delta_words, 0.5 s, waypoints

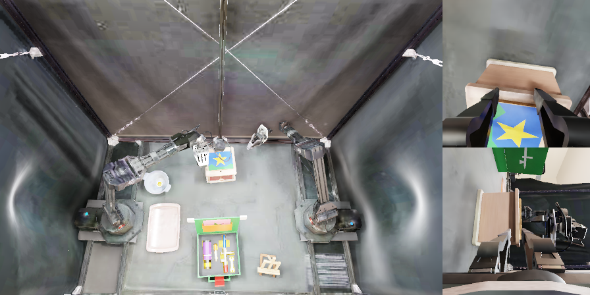R 166 1142 557, -77 3 -64, -4 -100 1, 15. L -68 1112 464, 11 99 -6, -20 8 98, 39. Camera 1248, 2 90 43, 100 -2 0

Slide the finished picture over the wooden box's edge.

R up 8 away 1 tipleft 2 open 1 L right 11 up 6 away 4 tipaway 5 cw 5 tipleft 1 open 1
